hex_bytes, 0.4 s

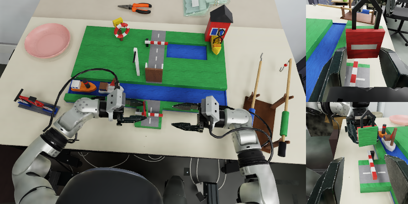R 65 521 198, -99 9 11, 11 0 99, 48. L -29 542 221, 98 19 3, 3 0 -100, 38. Camera 660, 0 91 42, 100 0 0

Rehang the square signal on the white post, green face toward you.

8178098D188A81F7E57597EF89384561D804861FFF
